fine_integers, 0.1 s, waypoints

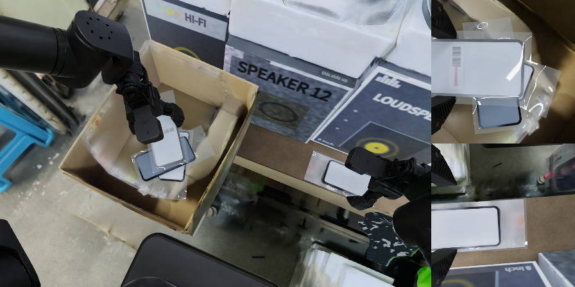R 484 -274 83, 9 12 -99, 99 -6 8, 90. L 394 269 167, 7 -13 -99, -61 78 -15, 78. Camera 164 16 913, 31 13 -94, 40 -92 0
48373,-27426,8282,-22575,-21402,-2279,8990,39386,26932,16713,-10135,29371,-2358,7849

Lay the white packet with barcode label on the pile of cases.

44114,-23111,14555,-22441,-19797,-5862,9012,39243,25236,23579,-6668,29010,-5431,6174
